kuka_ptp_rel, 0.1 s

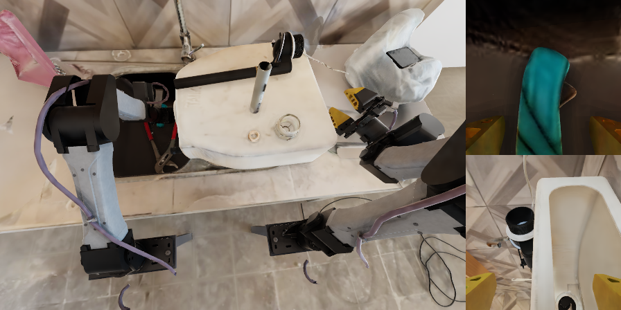R joints -48 104 32 62 -76 81, 339 -362 137, 88 48 -4, -4 0 -100, 70. L joints -1 148 82 7 2 3, 523 218 -149, 52 -4 -85, -9 -100 -1, 62. Camera 53 -1 555, 34 -9 -93, -11 -99 6

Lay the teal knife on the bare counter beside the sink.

R: GRIP(70.4)
L: PTP_REL {A1 -0.03, A2 -0.02, A3 0.03, A4 -0.05, A5 -0.16, A6 0.09}
L: GRIP(19.1)
